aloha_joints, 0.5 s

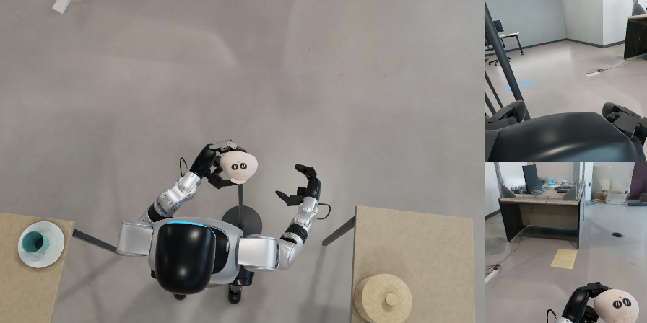R joints -6 -17 -15 44 3 -10 6, 276 -214 714, 47 87 -13, 86 -49 -15, 95, tips -40 20 109, -43 132 110, -65 43 51. L joints -13 5 -33 -46 -11 59 17, 225 -70 955, -10 -99 -4, 98 -11 15, 67, tips 11 43 121, 16 128 122, 48 54 64. Camera -110 -118 2109, 29 3 -96, 12 -99 0
[-0.233, 0.090, -0.580, -0.795, -0.187, 1.024, 0.305, 0.70, 0.011, 0.043, 0.121, 0.016, 0.128, 0.122, 0.048, 0.054, 0.064, -0.101, -0.299, -0.255, 0.766, 0.046, -0.180, 0.101, 1.00, -0.040, 0.020, 0.109, -0.043, 0.132, 0.110, -0.065, 0.043, 0.051]

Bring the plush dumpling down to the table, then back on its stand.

[-0.259, 0.082, -0.598, -0.792, -0.177, 1.030, 0.306, 0.52, 0.011, 0.043, 0.121, 0.016, 0.128, 0.122, 0.048, 0.054, 0.064, -0.101, -0.299, -0.255, 0.766, 0.046, -0.180, 0.101, 1.00, -0.040, 0.020, 0.109, -0.043, 0.132, 0.110, -0.065, 0.043, 0.051]
